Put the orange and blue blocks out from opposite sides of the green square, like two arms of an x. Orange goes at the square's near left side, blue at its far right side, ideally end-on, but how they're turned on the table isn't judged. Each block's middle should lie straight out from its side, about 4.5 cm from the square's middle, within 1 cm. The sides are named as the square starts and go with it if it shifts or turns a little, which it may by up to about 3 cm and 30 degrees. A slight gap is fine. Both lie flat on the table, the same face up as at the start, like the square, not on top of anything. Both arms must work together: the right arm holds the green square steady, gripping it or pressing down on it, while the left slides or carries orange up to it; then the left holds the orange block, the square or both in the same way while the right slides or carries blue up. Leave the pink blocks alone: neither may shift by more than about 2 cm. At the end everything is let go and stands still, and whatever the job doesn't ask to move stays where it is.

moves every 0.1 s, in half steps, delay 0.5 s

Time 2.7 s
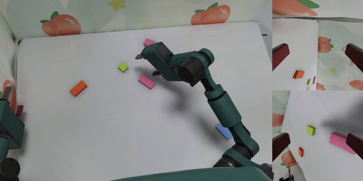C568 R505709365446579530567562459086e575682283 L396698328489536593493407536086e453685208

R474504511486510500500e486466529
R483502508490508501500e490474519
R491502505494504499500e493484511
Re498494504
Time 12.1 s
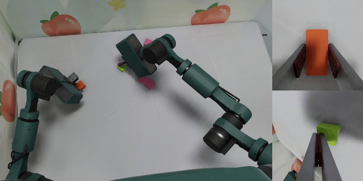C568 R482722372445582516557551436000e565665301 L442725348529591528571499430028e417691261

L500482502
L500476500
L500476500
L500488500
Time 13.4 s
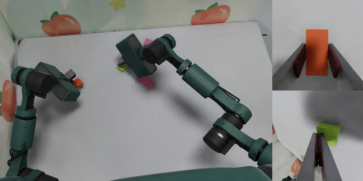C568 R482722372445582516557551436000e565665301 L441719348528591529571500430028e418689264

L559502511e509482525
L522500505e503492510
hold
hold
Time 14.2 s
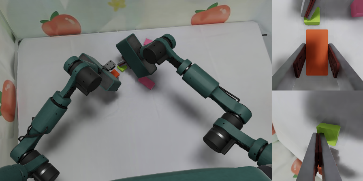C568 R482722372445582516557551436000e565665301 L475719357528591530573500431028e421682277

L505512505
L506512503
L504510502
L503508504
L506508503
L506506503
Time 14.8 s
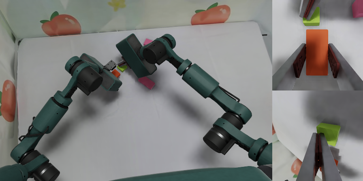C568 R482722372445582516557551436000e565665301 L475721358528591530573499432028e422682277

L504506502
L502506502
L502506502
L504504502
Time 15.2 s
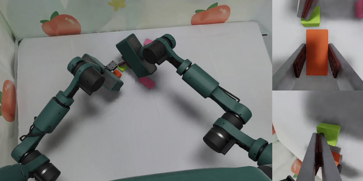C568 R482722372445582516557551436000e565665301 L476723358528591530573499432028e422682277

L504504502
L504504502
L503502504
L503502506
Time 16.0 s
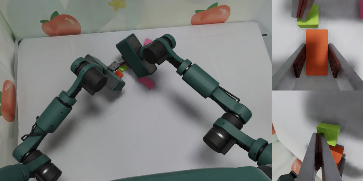C568 R482722372445582516557551436000e565665301 L478725359528591530573499432028e423682277

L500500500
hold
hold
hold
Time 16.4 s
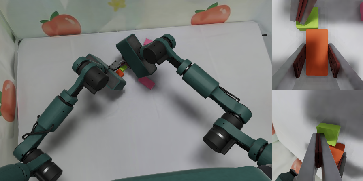C568 R482722372445582516557551436000e565665301 L479726360528591530573499432028e424681278

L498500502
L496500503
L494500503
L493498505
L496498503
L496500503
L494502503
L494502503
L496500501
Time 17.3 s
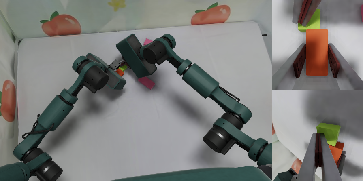C568 R482722372445582516557551436000e565665301 L479726361528591530573499432028e424681278

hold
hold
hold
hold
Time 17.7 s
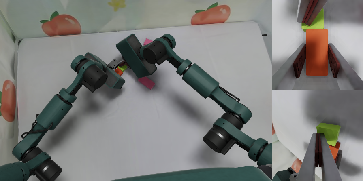C568 R482722372445582516557551436000e565665301 L477726362528591530573499432028e423681278

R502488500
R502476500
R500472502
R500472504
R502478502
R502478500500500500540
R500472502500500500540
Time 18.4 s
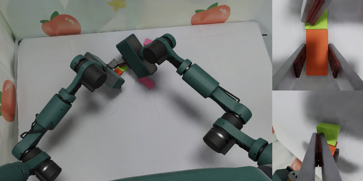C568 R482722371445582515558550436000e565665301 L477726362528591530573499432028e423681278

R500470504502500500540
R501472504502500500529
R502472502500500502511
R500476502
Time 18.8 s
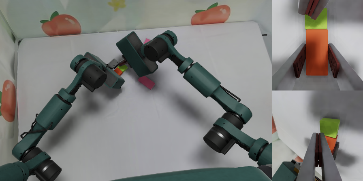C568 R483717370445582514558550435006e566665301 L477726362528591530573499432028e423681278

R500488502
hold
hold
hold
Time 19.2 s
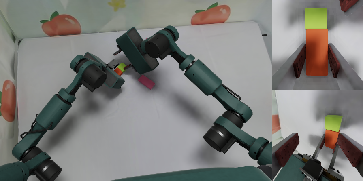C568 R483711371445582514558550436059e566664302 L477726362528591530573499432028e423681278

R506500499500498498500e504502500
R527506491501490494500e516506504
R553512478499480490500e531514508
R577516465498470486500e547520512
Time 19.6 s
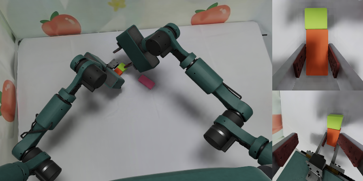C568 R483709371445582514558550436060e566664302 L477726362528591530573499432028e423681278

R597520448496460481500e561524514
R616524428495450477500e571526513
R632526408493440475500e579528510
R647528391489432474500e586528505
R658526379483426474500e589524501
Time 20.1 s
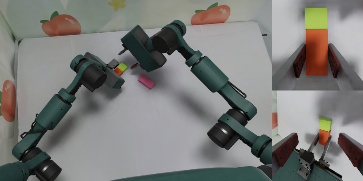C568 R491709368448585509567547443060e571665304 L477726362528591530573499432028e423681278

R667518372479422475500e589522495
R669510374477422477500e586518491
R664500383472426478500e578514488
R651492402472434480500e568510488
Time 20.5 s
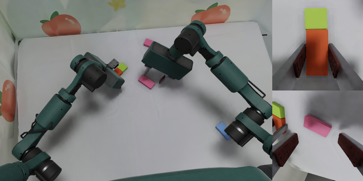C568 R513714354462592490589533470060e584670306 L477726362528591530573499432028e423681278

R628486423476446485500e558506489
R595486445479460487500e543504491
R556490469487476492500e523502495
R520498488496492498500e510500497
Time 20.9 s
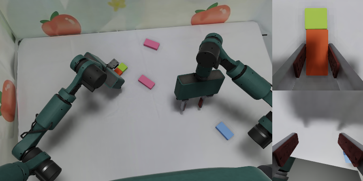C568 R553718323499592460594514530060e604675305 L477726362528591530573499432028e423681278

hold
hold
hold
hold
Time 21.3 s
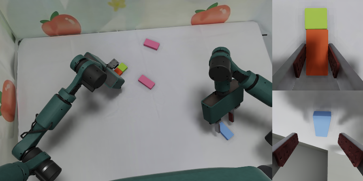C568 R577716308525583450579512560060e615677303 L477726362528591530573499432028e423681278

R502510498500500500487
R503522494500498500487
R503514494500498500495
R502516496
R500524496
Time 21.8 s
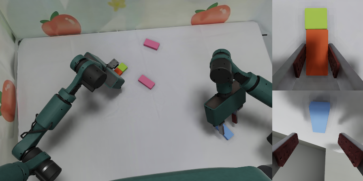C568 R579715307528582449577512562060e616677303 L477726362528591530573499432028e423681278

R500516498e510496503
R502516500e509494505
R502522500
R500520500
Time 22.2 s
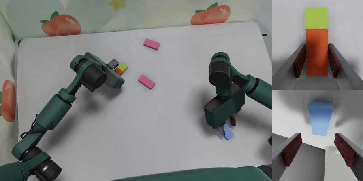C568 R579718306528582449577512563049e617677302 L477726362528591530573499432028e423681278

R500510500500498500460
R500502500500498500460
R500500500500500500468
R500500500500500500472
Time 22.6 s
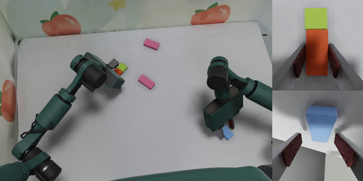C568 R580722305528581449577513563049e619677301 L477726362528591530573499432029e423681278

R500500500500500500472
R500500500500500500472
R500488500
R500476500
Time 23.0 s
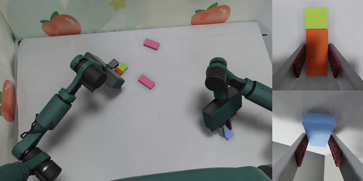C568 R580725305528582450576513563029e619677301 L477726362528591530573499432029e423681278

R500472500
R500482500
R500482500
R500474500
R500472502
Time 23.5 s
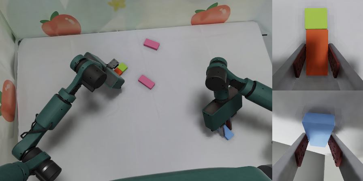C568 R580724305528582450576512563029e619677301 L477726362528591530573499432029e423681278

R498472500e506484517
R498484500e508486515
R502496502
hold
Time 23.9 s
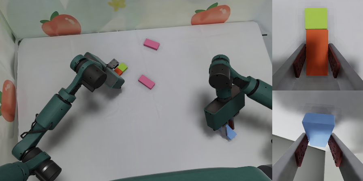C568 R580719305529581449577513563029e619677302 L477726362528591530573499432029e423681278

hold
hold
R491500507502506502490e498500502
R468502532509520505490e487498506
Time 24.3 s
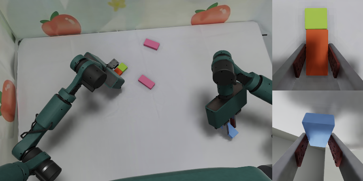C568 R580714305528581449576513563029e619675304 L477726362528591530573499432029e423681278

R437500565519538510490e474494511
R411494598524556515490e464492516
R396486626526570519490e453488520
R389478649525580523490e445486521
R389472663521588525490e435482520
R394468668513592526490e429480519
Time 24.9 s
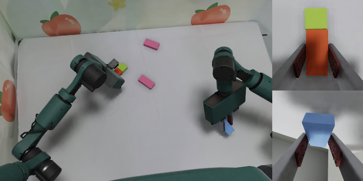C568 R575715310521584450583512555029e617674305 L477726362528591530573499432029e423681278

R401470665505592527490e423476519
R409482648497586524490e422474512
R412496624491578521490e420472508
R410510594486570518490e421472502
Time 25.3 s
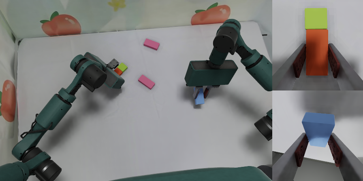C568 R556712334488592464598518513029e609672309 L477726362528591530573499432029e423681278

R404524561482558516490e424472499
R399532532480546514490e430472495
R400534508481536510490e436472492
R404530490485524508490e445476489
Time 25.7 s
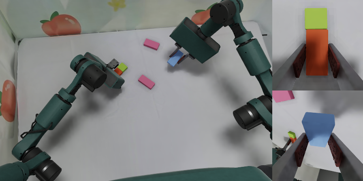C568 R534707370454588490578535448029e593667313 L477726362528591530573499432029e423681278

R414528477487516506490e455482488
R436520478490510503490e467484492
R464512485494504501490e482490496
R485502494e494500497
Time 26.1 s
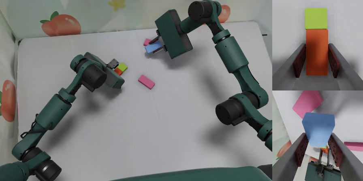C568 R514712385442582503541532415029e576661313 L477726362528591530573499432029e423681278

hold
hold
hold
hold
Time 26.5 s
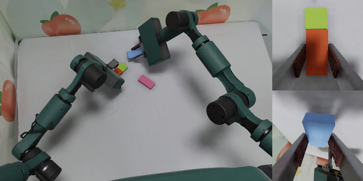C568 R495718381439579503527524407029e566656311 L477726362528591530573499432029e423681278

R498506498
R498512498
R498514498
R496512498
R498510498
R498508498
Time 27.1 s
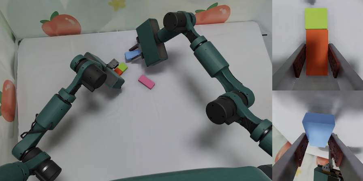C568 R494718381439579502527524407029e566656311 L477726362528591530573499432029e423681278

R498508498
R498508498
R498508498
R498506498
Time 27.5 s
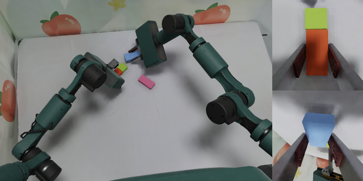C568 R493721380439579502526523406029e566656311 L477726362528591530573499432029e423681278

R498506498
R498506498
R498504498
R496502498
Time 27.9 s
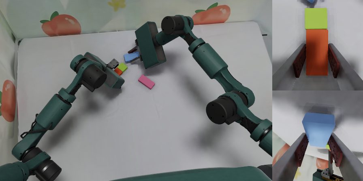C568 R493722380439579503526524406029e566656311 L477726362528591530573499432029e423681278

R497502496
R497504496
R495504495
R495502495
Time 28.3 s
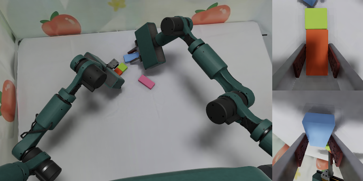C568 R493723380439579503526524407029e566656311 L477726362528591530573499432029e423681278

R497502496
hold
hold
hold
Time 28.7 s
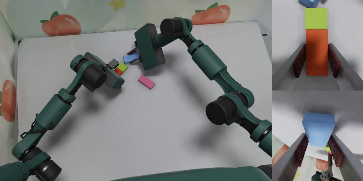C568 R492724380439579503526524407029e565656310 L477726362528591530573499432029e423681278

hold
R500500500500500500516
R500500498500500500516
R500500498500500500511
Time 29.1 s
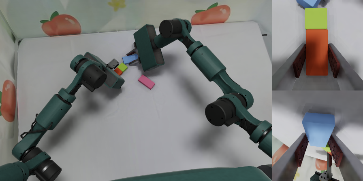C568 R492724379439579503526524407029e565657310 L477726362528591530573499432029e423681278

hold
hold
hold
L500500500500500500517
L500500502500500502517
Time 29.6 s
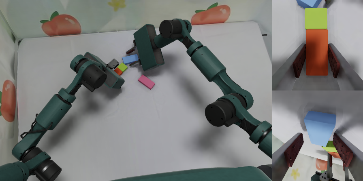C568 R492724379439579504526525407044e565657309 L477726362528591530573499432029e423681278

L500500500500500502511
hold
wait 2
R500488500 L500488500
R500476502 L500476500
